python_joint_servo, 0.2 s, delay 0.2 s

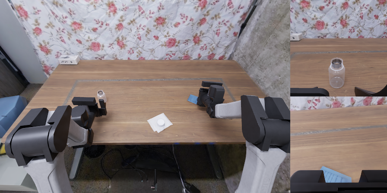R joints -6 125 69 30 -1 1, 554 -309 15, 90 -9 -43, -11 -99 -2, 18. L joints 7 120 43 74 10 1, 501 284 51, 100 -5 -7, -5 -100 0, 74. Camera 11 43 627, 69 -3 -73, -3 -100 1
right.servo_j([-0.112, 2.175, 1.198, 0.528, -0.014, 0.019])
right.gripper.move(0.018)
left.servo_j([0.126, 2.098, 0.742, 1.284, 0.182, 0.012])
left.gripper.move(0.074)

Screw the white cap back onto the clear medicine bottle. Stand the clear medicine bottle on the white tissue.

right.servo_j([-0.129, 1.987, 1.263, 0.171, -0.001, 0.001])
